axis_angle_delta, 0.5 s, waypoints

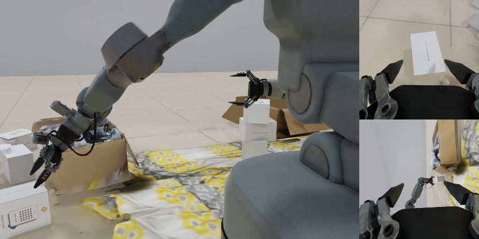R 395 106 365, 10 99 1, 1 1 -100, 101. L 188 791 143, -22 63 -75, 95 33 0, 101. Camera -746 537 554, 95 -20 -25, -20 -98 0

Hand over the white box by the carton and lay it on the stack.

right position: 0.2 -0.3 -0.4; rotation: -0.64 0.44 -0.63 0.8; gripper: 10.1
left position: 0.9 0.1 0.0; rotation: -0.56 -0.27 0.78 2.6; gripper: 10.1
